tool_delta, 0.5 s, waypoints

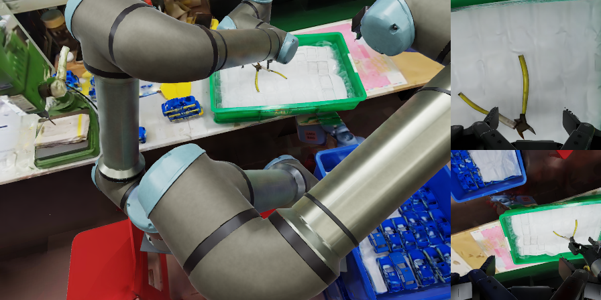R 324 444 536, 6 88 48, -99 1 12, 88. L 71 772 794, 1 99 10, -100 0 7, 87. Camera 873, -5 87 49, 100 5 0

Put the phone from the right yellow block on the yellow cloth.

L368633499507463505501
